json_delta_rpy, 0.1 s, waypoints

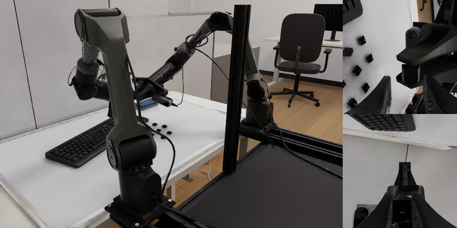R 320 0 159, 0 93 -37, -99 -6 -16, 16. L 311 30 167, 12 -91 -41, -12 -42 90, 27. Camera -427 667 480, 61 -70 -36, -75 -66 0

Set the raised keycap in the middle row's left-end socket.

{"right": {"position": {"x": -0.3, "y": -0.1, "z": -0.2}, "rotation": {"roll": -0.5, "pitch": -0.4, "yaw": -0.2}, "grip": 0.09}, "left": {"position": {"x": 5.1, "y": -8.9, "z": 0.0}, "rotation": {"roll": -0.1, "pitch": -0.6, "yaw": -0.5}}}
